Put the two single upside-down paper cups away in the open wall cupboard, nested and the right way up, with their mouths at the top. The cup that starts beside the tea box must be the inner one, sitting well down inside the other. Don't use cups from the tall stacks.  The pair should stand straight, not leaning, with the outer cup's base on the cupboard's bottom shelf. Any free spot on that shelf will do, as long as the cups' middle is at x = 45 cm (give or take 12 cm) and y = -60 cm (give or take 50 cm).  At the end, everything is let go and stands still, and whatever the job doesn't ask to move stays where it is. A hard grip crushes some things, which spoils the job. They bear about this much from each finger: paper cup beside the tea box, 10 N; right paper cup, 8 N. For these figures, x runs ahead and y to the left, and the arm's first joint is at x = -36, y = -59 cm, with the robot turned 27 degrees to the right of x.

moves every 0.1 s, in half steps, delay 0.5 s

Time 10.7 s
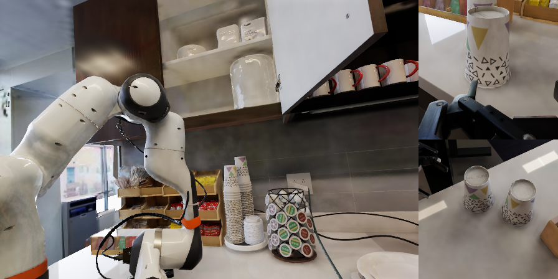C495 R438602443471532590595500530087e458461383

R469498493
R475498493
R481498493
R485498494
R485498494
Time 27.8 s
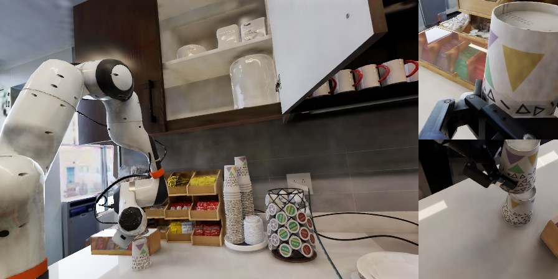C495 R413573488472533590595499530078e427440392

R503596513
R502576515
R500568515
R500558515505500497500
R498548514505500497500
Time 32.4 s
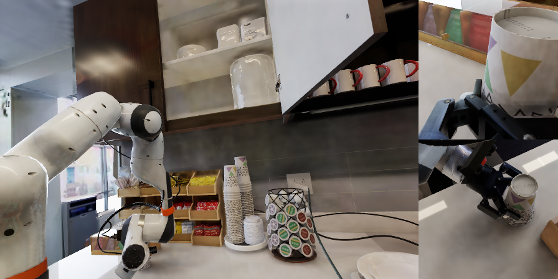C495 R412604494472534590596499529078e442466410

R504492495
R502496492
R500498492
R499500489
R499500489
R499500489
R498500491
R500500492
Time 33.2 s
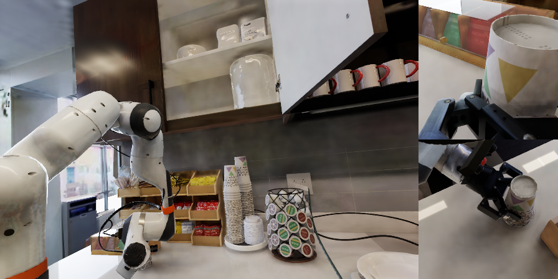C495 R413602494473533590596500529078e441466410

R500500492
R500500494
R500502494
R500502494
R500502494
R500502494
R500502494
R499500496
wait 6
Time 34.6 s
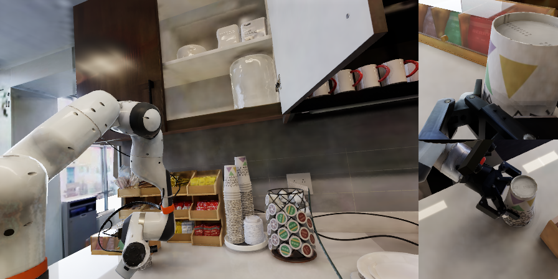C495 R413603493473534590596500529078e441465409

R498502499
hold
R501504498
R501506498
R501508498
R501510498
R501510498
R501510498
R501510498
R502510501
R502510501
R502510501
R502510501
R502510501
R501508502
R501506502
R503504505
R502502507
R504500507
R502500507
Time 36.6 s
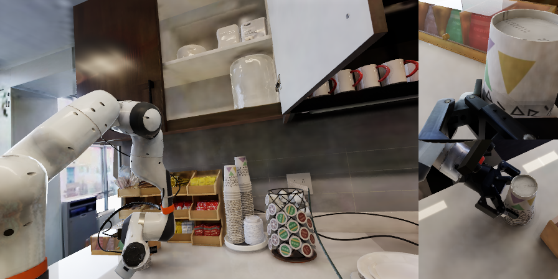C495 R412603492472535590596501529078e441465409

R502500507
R502500507
R502500507
R502500507
R503500505
R501502504
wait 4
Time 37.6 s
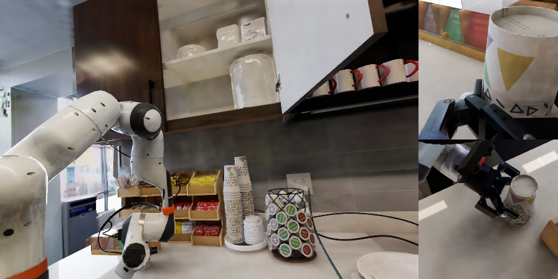C495 R413604492472535590596501529078e442466409

hold
hold
hold
hold
hold
hold
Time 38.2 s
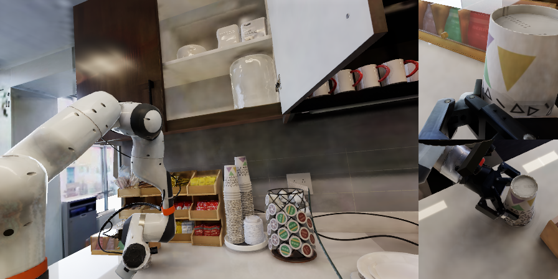C495 R413604493472535590596501529078e442466410

hold
hold
hold
R498502499
hold
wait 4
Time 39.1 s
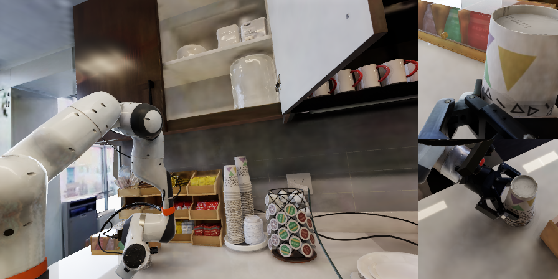C495 R413604493472534590596500529078e442466410

hold
R500502500
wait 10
R500502500
hold
hold
hold
hold
hold
R500502500
hold
hold
hold
hold
hold
R500502500
hold
hold
hold
hold
hold
R500502500
hold
hold
hold
hold
hold
R501502498
R501502498
hold
hold
hold
hold
R501502498
R501504498
hold
hold
hold
hold
R501478498
R501452498
R501418498
R501382498
R499390498
R500410494
R501438490
R501460488
R499470489
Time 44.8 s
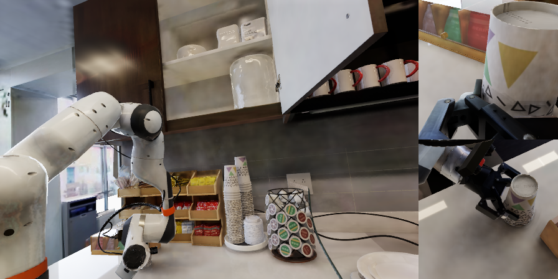C495 R413603493472533590596500529078e441466410

R502472494
R504476499
R506482502
R506484502
R503486503
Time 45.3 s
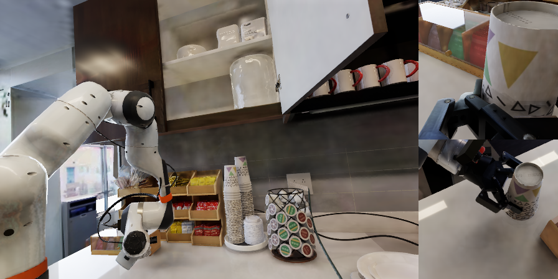C495 R412593493471534590595500530078e437457406

R503486503
R505486504
R505486504
R505486505
R505486505
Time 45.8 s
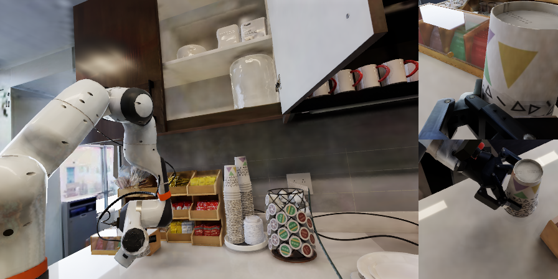C495 R412592492472534590595500530078e436455404

R505486505
R505486505
R505486505
R505486504
R504490501
R502494501
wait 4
R500468500504502485500
R502438499509502467500
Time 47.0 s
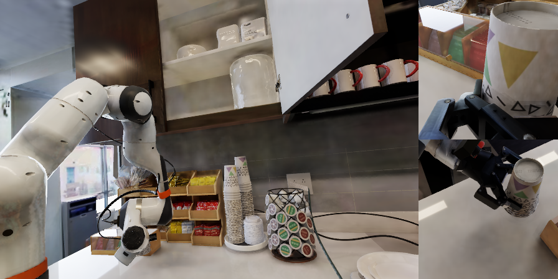C495 R413590493472534590596500529078e436453403

R505410497513502454500
R504392493515500446500
R508384488516500442500
R510384486517500440500
R517384484515500440500
R523386484515500440500
R530388483515500440500
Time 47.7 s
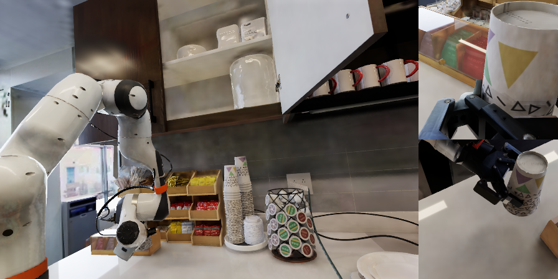C495 R414584494479534592596487526078e431448400

R532388482515500440500
R536392481515502440500
R539394480515502440500
R543396479515502440500
R548398478515502440500
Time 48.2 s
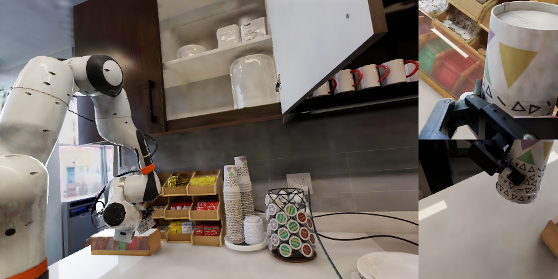C495 R418565492492530595586454522078e417435389

R556400478515502440500
R560400477515502438500
R562400478515504438500
R562400478515504438500
R560398479515502438500
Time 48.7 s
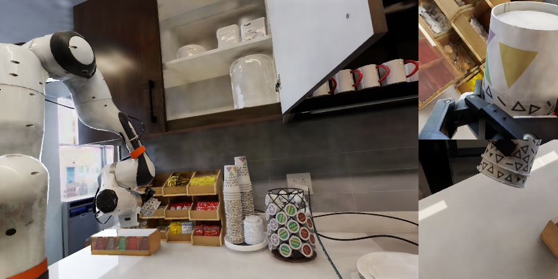C495 R426547489503523597566426515078e404428376

R558398479517502438500
R555396480517500438500
R553398480515498438500
R553398480515498438500
R553398480515498438500
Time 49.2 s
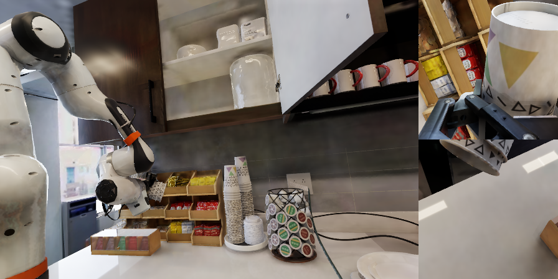C495 R436532485513514598536407509078e394425365

R551398481513498437500
R551400481513498437500
R549400480514498435500
R550400483512496435500
R552400485512498435500
